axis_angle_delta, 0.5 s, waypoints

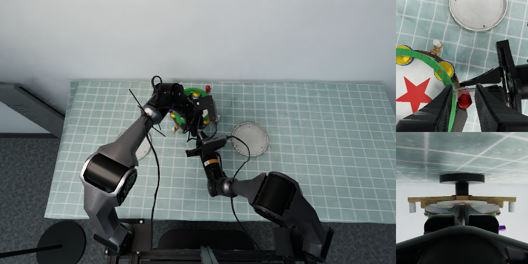R 360 50 68, 92 30 -24, -31 95 0, 8. L 370 47 143, 6 -39 -92, -99 -15 0, 27. Camera 36 50 851, 39 1 -92, 2 -100 0

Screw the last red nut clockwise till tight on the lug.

right position: 0.0 -0.1 -0.1; rotation: -0.31 -0.88 -0.35 0.5; gripper: 0.0
left position: 0.3 0.1 -0.2; rotation: -0.01 0.01 1.00 19.6
